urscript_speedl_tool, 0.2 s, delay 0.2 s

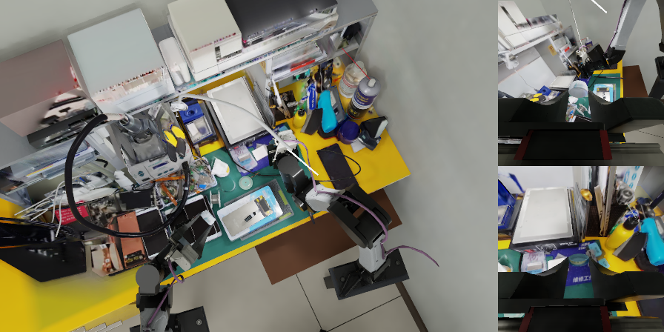R 78 1413 472, -27 30 91, 96 -1 28, 43. L -128 1227 193, 72 -12 69, 68 33 -65, 41. Camera 1463, -1 96 27, 100 1 0

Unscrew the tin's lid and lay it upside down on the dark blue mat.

speedl(in_tool([-0.032, 0.000, -0.031, 0.00, 0.00, 0.00]), a=5) # right
rq_move(138) # right
speedl(in_tool([0.000, -0.002, -0.001, 0.00, 0.00, 0.00]), a=5) # left
rq_move(255) # left
